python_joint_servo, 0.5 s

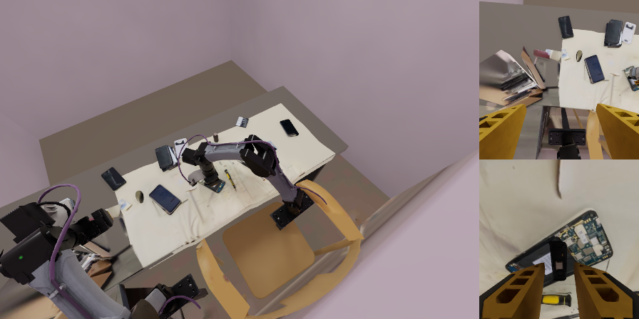R joints 35 126 96 -60 0 -47, 341 -73 22, 0 0 -100, 99 -13 0, 35. L joints 13 77 98 -84 6 10, 271 357 310, 47 0 -88, 2 -100 1, 93. Camera -105 67 939, 43 -30 -85, -58 -82 0
right.servo_j([0.607, 2.196, 1.669, -1.047, 0.002, -0.829])
right.gripper.move(0.035)
left.servo_j([0.229, 1.342, 1.714, -1.465, 0.103, 0.178])
left.gripper.move(0.093)

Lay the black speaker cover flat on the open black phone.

right.servo_j([0.609, 2.155, 1.856, -1.277, 0.005, -0.835])
